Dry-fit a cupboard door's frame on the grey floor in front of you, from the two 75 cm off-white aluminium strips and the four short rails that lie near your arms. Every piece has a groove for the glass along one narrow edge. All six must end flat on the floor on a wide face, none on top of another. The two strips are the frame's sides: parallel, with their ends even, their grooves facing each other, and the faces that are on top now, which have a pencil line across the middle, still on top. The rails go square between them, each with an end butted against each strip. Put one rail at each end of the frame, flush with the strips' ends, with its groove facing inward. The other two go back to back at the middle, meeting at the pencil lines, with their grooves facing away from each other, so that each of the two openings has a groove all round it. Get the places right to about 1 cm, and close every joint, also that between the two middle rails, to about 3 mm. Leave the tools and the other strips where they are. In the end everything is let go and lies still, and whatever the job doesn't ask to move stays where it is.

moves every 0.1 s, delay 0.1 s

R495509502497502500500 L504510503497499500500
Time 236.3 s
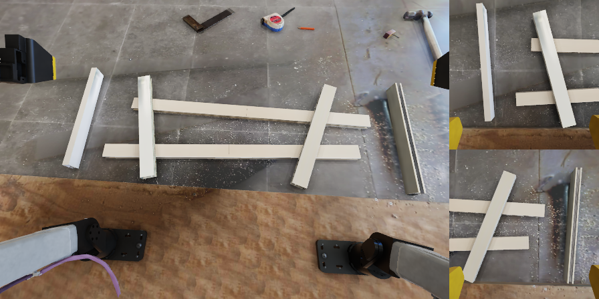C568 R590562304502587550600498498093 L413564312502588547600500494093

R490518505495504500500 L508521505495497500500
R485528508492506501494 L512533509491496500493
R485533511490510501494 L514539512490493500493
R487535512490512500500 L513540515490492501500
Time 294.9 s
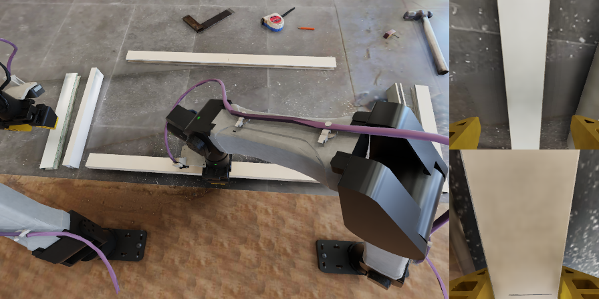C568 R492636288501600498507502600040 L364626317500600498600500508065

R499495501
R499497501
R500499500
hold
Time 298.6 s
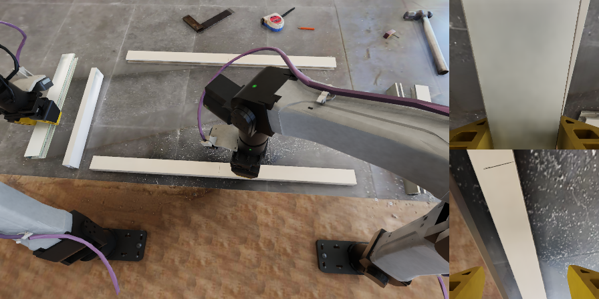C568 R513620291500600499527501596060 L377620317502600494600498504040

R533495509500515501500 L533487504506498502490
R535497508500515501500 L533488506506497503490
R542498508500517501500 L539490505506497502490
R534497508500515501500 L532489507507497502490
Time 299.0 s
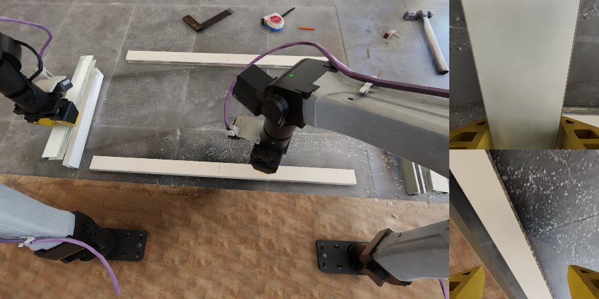C568 R525620294501600499541501591060 L389620316502600492600498502040

R531497508501515501495 L532489507507497502490
R533498508501515501495 L533490508508496502490
R541498508500517501500 L539491507507497502490
R534497508500515501500 L533491507507498502490
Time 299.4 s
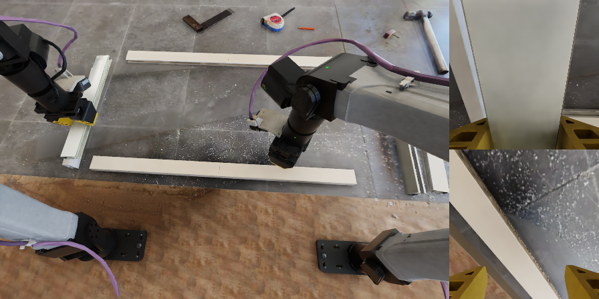C568 R536619296500600499553501585056 L401620317501600492600499501040

R533497508500514501500 L532491507507497502490
R535499506500514501500 L533491507507496502490
R542499507500516501500 L539491507507496501490
R533498506500513501500 L532490507508497501490
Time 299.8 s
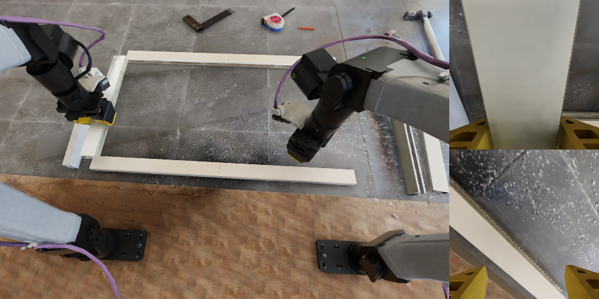C568 R550619299500600499568501573056 L415621318500600492600500499040

R532498506500512501500 L532491506508496501490
R534499506500512501500 L535491506507496500490
R542499506500514501500 L540491507507496500490
R533498505500511501500 L534491507507497500490
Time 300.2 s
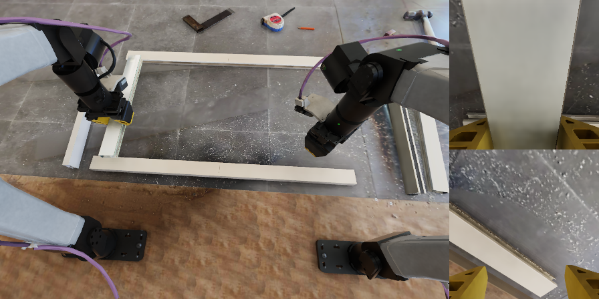C568 R559619302500600499577501564056 L425621318499600493600501498040

R531498505500510501500 L533492509507497500490
R533498505500511501500 L535493510507496500490
R541498507500514501500 L541494511507497500490
R533498506500511501500 L535494513507497499490
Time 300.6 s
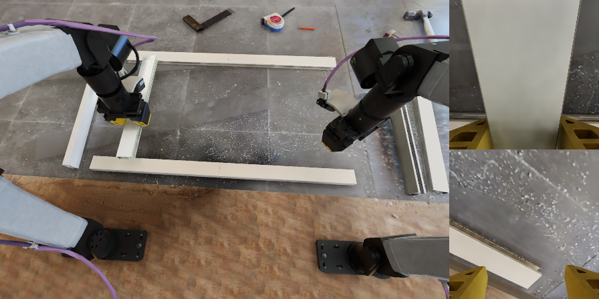C568 R571619303500600499585501553056 L436621317499600493600501497040

R532498508500510501495 L535495515507497499490
R534497510500511501495 L537495516506496499490
R541497513500514501500 L543495516506496499490
R534499511500511501500 L537495513506497499490
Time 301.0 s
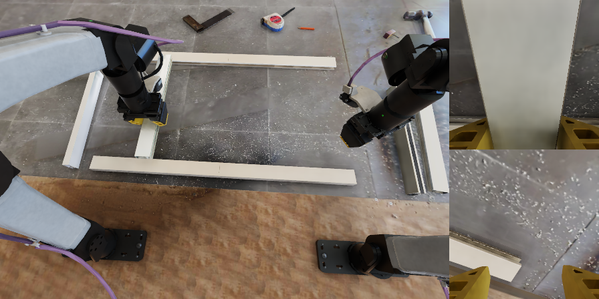C568 R584618305500600501592500538051 L450622318498600494600502495040

R532501510499510501500 L536495511505497499490
R534501510498511501500 L537495511505497499490
R542500512499514501500 L543495513505497499490
R534500509498511501500 L536495508504497499490
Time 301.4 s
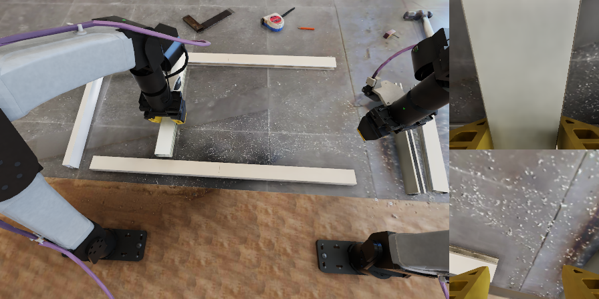C568 R596618308500600502597499526051 L462622320498600496600501495040

R533501506498511501500 L535495507503497499490
R535501507497512502500 L536495506502497500490
R542501507497515502500 L542495508502497500490
R535502504497513502500 L534496505502498500490
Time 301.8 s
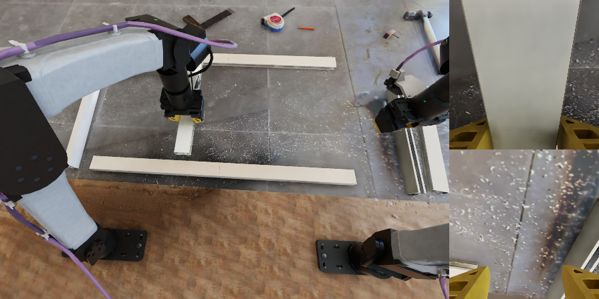C568 R605617311501600503599499515051 L473623321499600497600501494040

R531503502496512503500 L534496502
R531504502496513503500 L534495502
R538505504496516503500 L541495505502498500490
R531505500496514503500 L533495503
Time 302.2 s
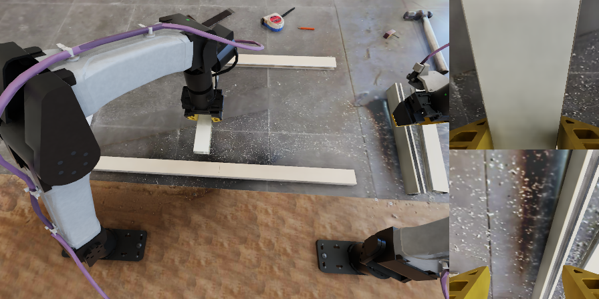C568 R617617314502600504600498504051 L485623322499600498600501493040

R523511498496511503500 L533496501
R517516498496509504500 L533497501
R516519499496509503500 L537498503
R516517500497509503500 L530498501
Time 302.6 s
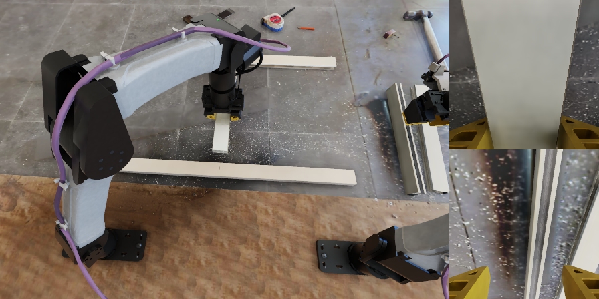C568 R624619314501600502600499495051 L497624323500600499600500492040

R512515502498507502500 L521503498500498501490
R509513504500505501500 L513506499
R508513505500504501500 L511508501
R507514504500504501500 L510507502
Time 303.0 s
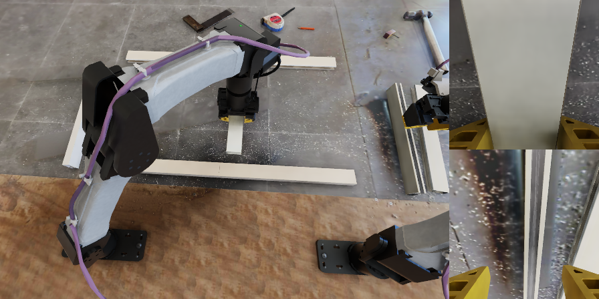C568 R626623314500600500600500491051 L505627323499600498600501492040

R506515501499504501500 L511504502
R505514500499504502500 L509503502
R504513498498503502500 L507502503
R503513497498503502500 L505504504503499499490
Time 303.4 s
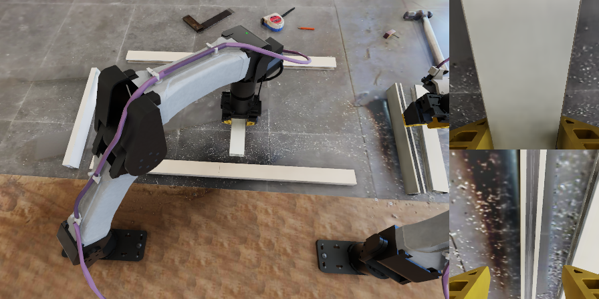C568 R627623316501600503600499491051 L506631322498600497600502493040

R502513496497503503500 L505505504503499499490
R502513496497503503500 L505507504503499499490
R502512496497503503500 L504507503
R502513496497503503500 L504506503
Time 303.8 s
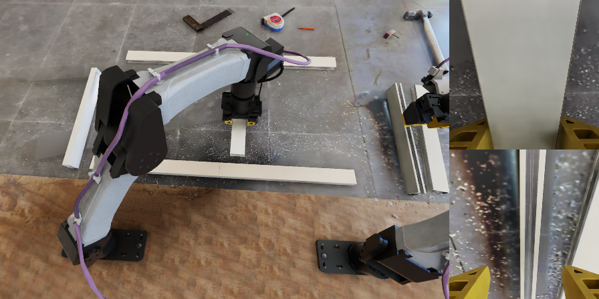C568 R627623316501600503600499491051 L507631322498600497600502493040

R502512496497503503500 L504504503
R502512496497503503500 L504504503
R502512496497503503500 L504503503
R502512496497503503500 L504503503
R502512496497503503500 L503503503
R502511497498503502500 L504503503
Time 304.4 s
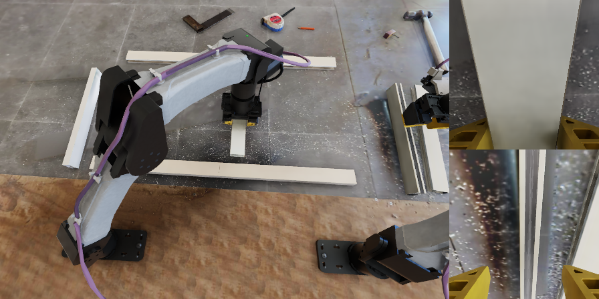C568 R627624315501600502600499490051 L507632322498600497600502493040

R501506498499503502500 L504503503
L503503503
L503503503
L503503502
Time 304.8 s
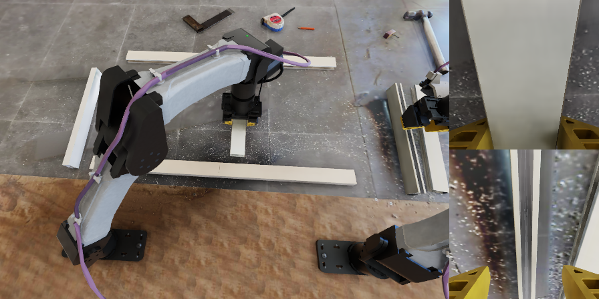C568 R628626315500600500599500488051 L507632323498600497600502493040

L503503502
L503503502
L504502503
L504502503
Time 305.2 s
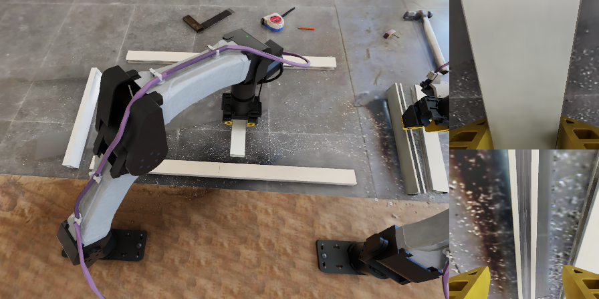C568 R628626314500600500599500488051 L507632323498600497600502493040

L503502502
L502502502
L502502502
L502501502
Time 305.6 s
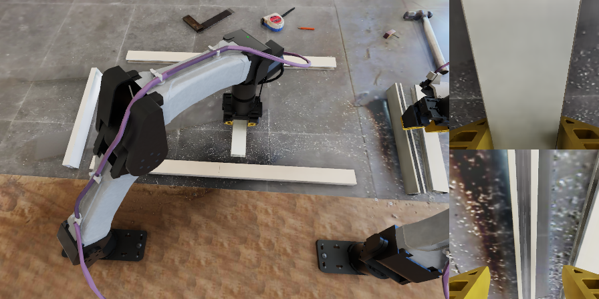C568 R628626314500600500599500488051 L507632323499600498600501493040

L502501502
L502501502
L502501502
L502501502
L502501502
R500509500 L501505500
R501518500 L501508497
R501528500 L500511496
R501533501 L501507498
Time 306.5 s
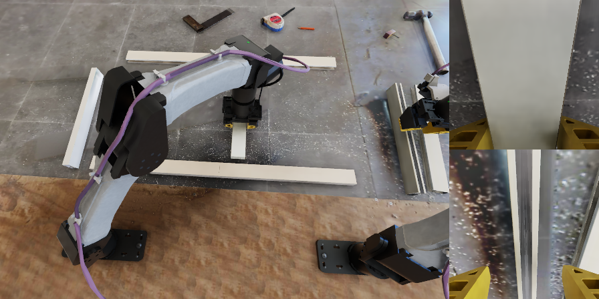C568 R627629314499600499599501487051 L507635321497600496600502493040

R502527503 L503503502503499497490
R503521505 L504501504504499497490
R504510506503499498500 L504499505504500497490
R503505505502499498500 L503499504503500497490
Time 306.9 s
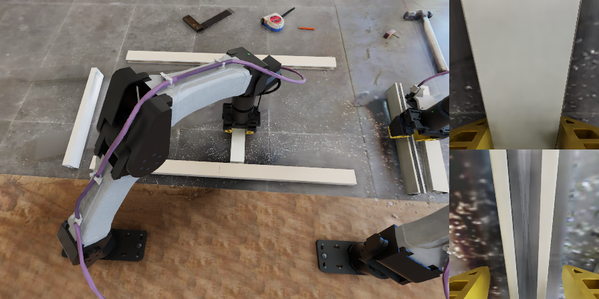C568 R627639314498600499599501487051 L507641321497600497600502494040

R502501503502499499460 L502499502
R501501502501499499460 L501501501
R500501501500499499468 L501501502
R500501500500499499483
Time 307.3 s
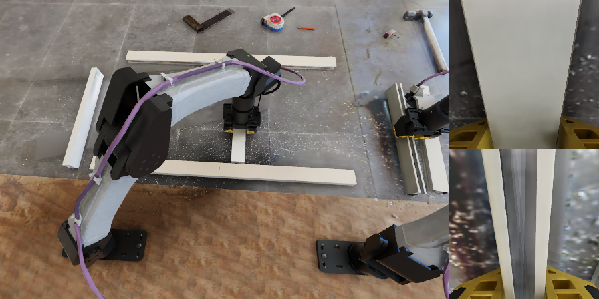C568 R628639314499600500599501487018 L507641321498600497600502494040

R500494500500499499483 L500501501501500500525
R500488500500499499483 L500501501501500500525
R500475500 L500501501501500500519
R500462500
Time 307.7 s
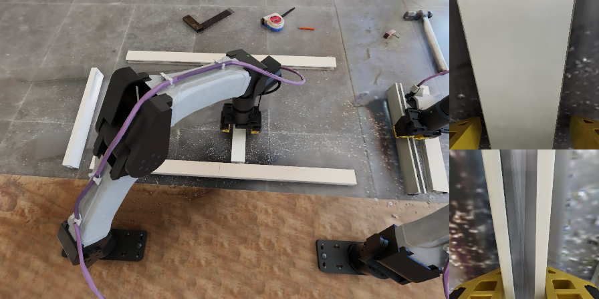C568 R628639314499600500599501487018 L508641321499600498600501494063

R500444501 L498490500
R500431502 L498479500
R488436505501499491490 L498464500
R474446507500498485490 L499450500
